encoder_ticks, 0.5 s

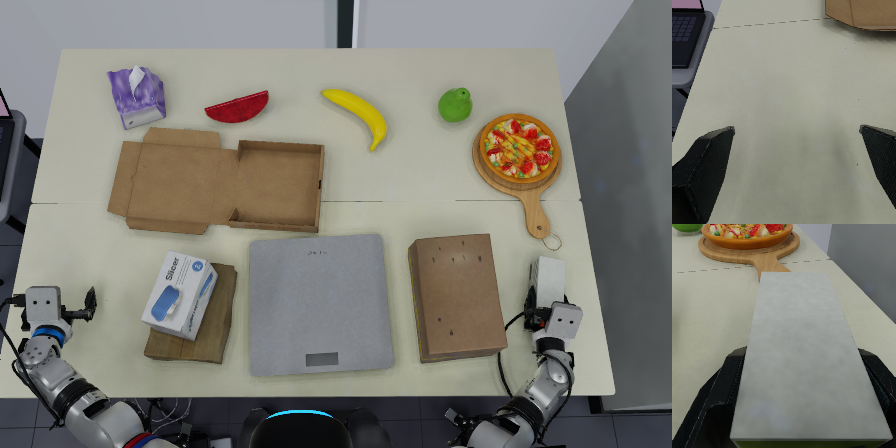R joints -18 -42 -30 53 25 -5 35, 305 -445 34, 94 -21 -28, -22 -98 -1, 50. L joints -40 63 17 70 -8 8 -48, 339 451 63, 84 6 -53, 0 -99 -11, 82. Camera 65 -31 1081, 36 -2 -93, -4 -100 0
1842,1568,1711,2656,2331,1987,2445,50,1596,2760,2237,2842,1956,2140,1500,82

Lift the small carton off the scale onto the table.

1851,1566,1708,2636,2332,2006,2434,39,1596,2760,2237,2842,1956,2140,1500,82
